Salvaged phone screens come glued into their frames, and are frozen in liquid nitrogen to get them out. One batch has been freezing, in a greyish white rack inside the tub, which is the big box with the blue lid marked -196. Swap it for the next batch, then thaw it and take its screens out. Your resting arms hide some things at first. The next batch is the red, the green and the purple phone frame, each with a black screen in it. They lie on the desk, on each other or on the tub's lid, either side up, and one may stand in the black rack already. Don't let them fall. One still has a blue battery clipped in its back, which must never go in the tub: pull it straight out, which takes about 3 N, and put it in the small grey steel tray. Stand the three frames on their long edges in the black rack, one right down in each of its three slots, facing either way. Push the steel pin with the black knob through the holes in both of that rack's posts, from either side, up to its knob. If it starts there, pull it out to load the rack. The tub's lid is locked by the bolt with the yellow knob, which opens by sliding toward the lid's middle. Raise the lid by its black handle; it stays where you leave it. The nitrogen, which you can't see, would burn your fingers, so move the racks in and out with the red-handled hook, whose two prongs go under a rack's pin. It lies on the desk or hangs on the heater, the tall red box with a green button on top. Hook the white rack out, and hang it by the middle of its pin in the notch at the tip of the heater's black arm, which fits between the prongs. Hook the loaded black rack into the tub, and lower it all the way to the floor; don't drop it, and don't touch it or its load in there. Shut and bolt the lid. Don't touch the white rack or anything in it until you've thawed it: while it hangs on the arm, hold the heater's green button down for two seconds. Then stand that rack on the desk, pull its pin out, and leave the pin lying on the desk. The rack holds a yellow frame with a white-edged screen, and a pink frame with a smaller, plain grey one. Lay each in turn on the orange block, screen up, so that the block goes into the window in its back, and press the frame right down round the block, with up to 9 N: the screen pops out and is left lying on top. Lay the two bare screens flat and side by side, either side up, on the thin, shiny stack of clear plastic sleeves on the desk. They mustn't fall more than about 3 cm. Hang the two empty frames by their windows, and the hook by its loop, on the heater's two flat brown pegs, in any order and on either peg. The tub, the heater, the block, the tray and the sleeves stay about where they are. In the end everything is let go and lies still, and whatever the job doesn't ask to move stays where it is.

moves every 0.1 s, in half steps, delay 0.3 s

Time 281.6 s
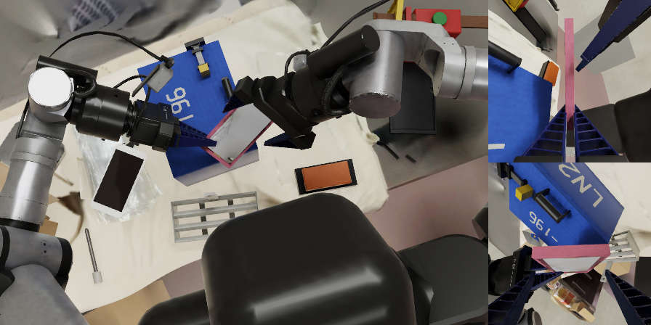C580 R500717303442581498572551453099e605648293 L488722297594531486517421441011e418687246

R492514499 L502492501
R492514499 L504492501
R492514499 L502492501
R496508500 L502494501
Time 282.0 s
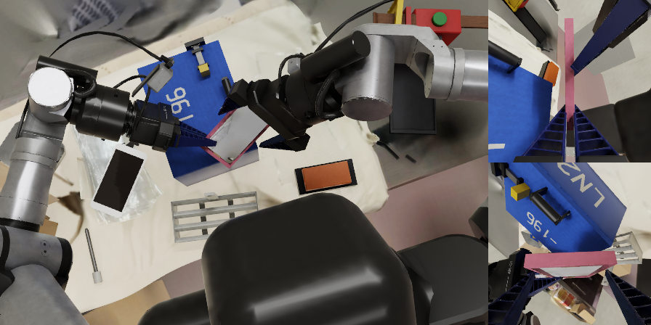C580 R498720303442581498572551453099e603650294 L488722297594531486517421441011e418687246

R500504500499500502460 L502494501
R500502500499500502460 L502494501
R502500501500500500460 L502494501
R501500503500500500460 L502496501
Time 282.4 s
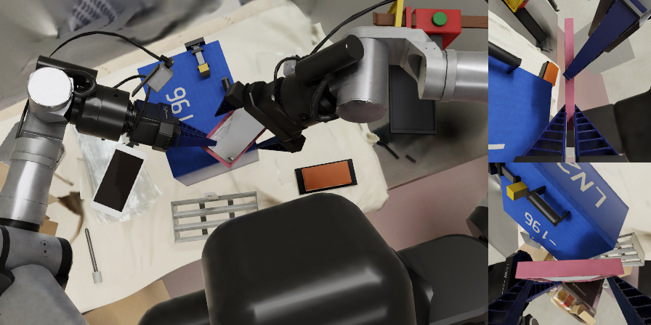C580 R496722303442581498572551453092e602651295 L488722297594531486517421441011e418687246

R501500503500500500460 L502496501
R502500501500500500460 L502496501
hold
hold
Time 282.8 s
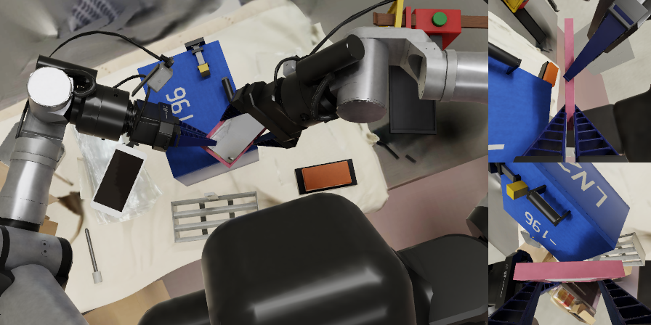C580 R496722303441581497572551454073e602652295 L488722297594530486517421441011e418687246

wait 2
L501498498500502500522
L501498498500502500522
L500502500500500500517
L496510499
L496510499
L496510499
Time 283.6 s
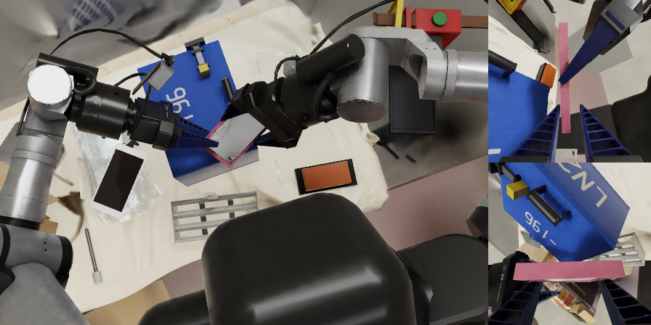C580 R496722303441581497572551454073e602652295 L488720297595529485515421440031e418687247

L496510500
L496510500
L496510499
R529510498 L498508499
R556518493 L498508499
R563526481492508499490 L498508499
